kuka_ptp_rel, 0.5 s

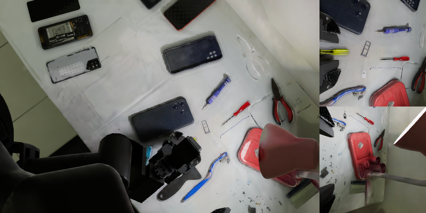R joints 57 -9 -3 -145 -6 26 4, 279 -219 127, 83 14 -54, 16 -99 -1, 82. L joints 20 4 -35 -119 30 46 55, 292 8 22, 59 2 -81, 4 -100 0, 33. Camera 203 24 1022, 9 12 -99, 79 -62 0

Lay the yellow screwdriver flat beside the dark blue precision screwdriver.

L: PTP_REL {A1 -3.21, A2 3.53, A3 -2.57, A4 1.68, A5 6.04, A6 -3.38, A7 4.09}
L: GRIP(30.9)
